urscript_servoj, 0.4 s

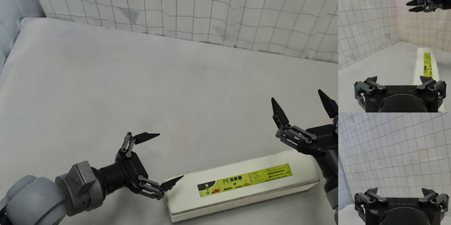R joints -97 62 44 126 40 -17 -21, 447 -207 284, 88 47 -9, 44 -87 -24, 102. L joints 99 -57 -15 -128 -9 21 19, 332 7 148, 59 -70 -41, -77 -63 -3, 102. Camera 67 -35 990, 39 7 -92, 18 -98 0
servoj([-1.6998, 1.0881, 0.7610, 2.1990, 0.7059, -0.3017, -0.3683]) # right
rq_move(0) # right
servoj([1.7205, -0.9880, -0.2598, -2.2414, -0.1651, 0.3749, 0.3275]) # left
rq_move(0) # left

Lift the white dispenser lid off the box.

servoj([-1.6697, 1.0764, 0.7756, 2.1842, 0.7484, -0.3119, -0.3990]) # right
servoj([1.5702, -0.9911, -0.1104, -2.2072, -0.1103, 0.4567, 0.4136]) # left
